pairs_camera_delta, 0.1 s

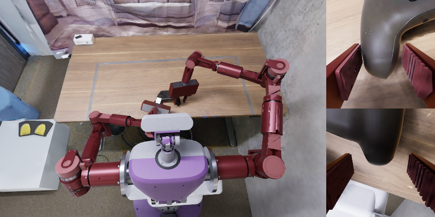R 103 -43 1139, -12 62 78, 94 -19 29, 55. L -30 -30 1157, 9 -25 96, 97 26 -2, 40. Camera 1037, -1 -46 -89

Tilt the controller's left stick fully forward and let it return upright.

R: position x=-9 y=-8 z=-12 rotation rx=-0.8 ry=+4.3 rz=+1.6 grip=-40 | L: grip=-40
